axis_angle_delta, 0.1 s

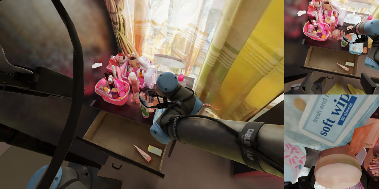R 508 45 62, 42 11 -90, -28 96 -1, 78. L 174 211 512, 42 -1 -91, -2 -100 0, 88. Camera 57 11 696, 56 18 -81, 18 -98 -10

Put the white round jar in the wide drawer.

right position: 0.1 0.1 1.8; rotation: 0.86 -0.49 -0.15 0.4; gripper: 3.8
left position: 0.0 0.0 0.0; rotation: 0.03 0.34 -0.94 0.1
